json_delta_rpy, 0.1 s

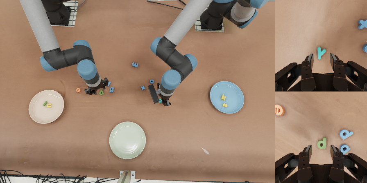R 550 -181 56, 0 0 -100, -57 82 0, 41. L 584 178 57, 0 0 -100, -93 -36 0, 37. Camera 873 43 1032, -31 0 -95, -3 100 1

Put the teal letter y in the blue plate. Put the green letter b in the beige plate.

{"right": {"position": {"x": 0.1, "y": 0.2, "z": -8.3}, "rotation": {"roll": 0.0, "pitch": -0.1, "yaw": -0.2}}, "left": {"position": {"x": -0.3, "y": 0.3, "z": -8.2}, "rotation": {"roll": -0.1, "pitch": -0.1, "yaw": 0.2}}}
